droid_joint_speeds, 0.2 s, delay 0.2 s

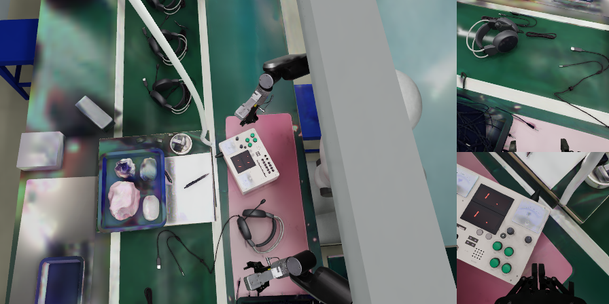R joints -17 50 7 -129 5 61 49, 342 -240 142, 40 33 -85, 74 -67 9, 2. L joints -21 96 54 -132 -115 2 47, 352 380 155, 59 16 -79, 30 -95 4, 69. Camera 435 356 1499, -2 -33 -94, -100 5 0

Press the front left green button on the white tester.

[0.60, 0.46, -0.79, 0.00, 0.44, 0.22, -0.17, 1.00, -0.04, 0.11, -0.03, 0.09, 0.00, 0.13, -0.17, 0.00]
